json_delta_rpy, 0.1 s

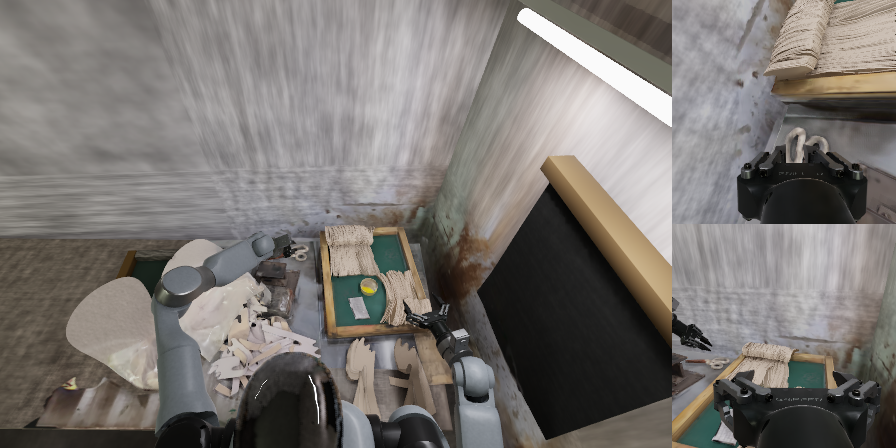R 425 -346 272, 93 25 -27, 26 -97 0, 102. L 766 91 93, 56 -34 -75, -83 -31 -47, 24. Camera -69 -49 1231, 65 -3 -76, -2 -100 2

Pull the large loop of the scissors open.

{"left": {"position": {"x": 5.3, "y": 12.7, "z": -1.9}, "rotation": {"roll": -3.2, "pitch": 2.3, "yaw": 3.9}, "grip": 0.25}}
